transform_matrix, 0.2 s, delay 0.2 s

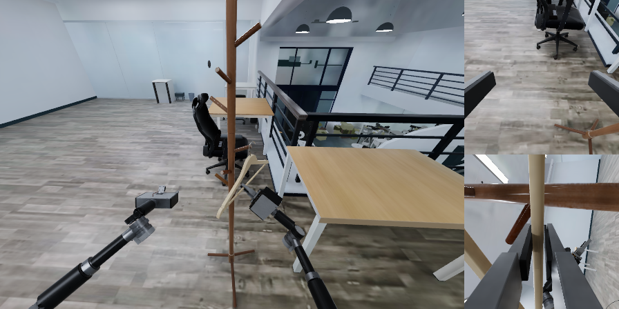R 671 -50 995, 53 77 35, 20 28 -94, 8. L 717 332 907, 87 0 -50, -1 -100 -1, 81. Base. Head 0 32. Camera 136 -1 1519, 84 1 -54, 1 -100 0
right matrix: 0.823 0.205 0.530 0.671 -0.568 0.278 0.775 -0.050 0.011 -0.939 0.345 0.995; gripper: 0.008
left matrix: 0.497 -0.007 0.868 0.717 -0.008 -1.000 -0.003 0.332 0.868 -0.006 -0.497 0.907; gripper: 0.081
base: 0.000 0.000 0.000
head: 0.000 0.559

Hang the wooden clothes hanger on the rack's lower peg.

right matrix: 0.820 0.205 0.534 0.688 -0.572 0.289 0.767 -0.018 0.003 -0.935 0.354 0.974; gripper: 0.000
left matrix: 0.497 -0.007 0.868 0.717 -0.009 -1.000 -0.003 0.332 0.868 -0.006 -0.497 0.907; gripper: 0.082
